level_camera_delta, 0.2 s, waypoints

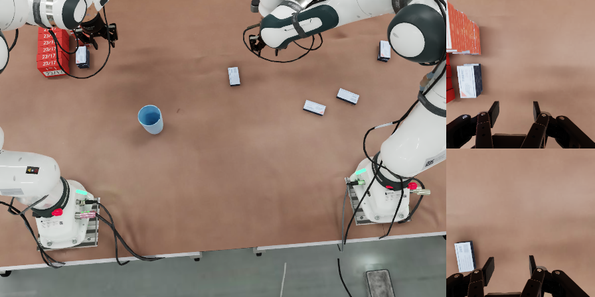R 150 1076 755, 3 100 0, 100 -3 5, 58. L -442 1069 788, 2 100 1, 99 -2 10, 58. Camera 1184, -1 94 34, 100 1 0

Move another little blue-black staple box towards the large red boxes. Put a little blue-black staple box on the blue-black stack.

R547492496499501503499 L539496490499498503499
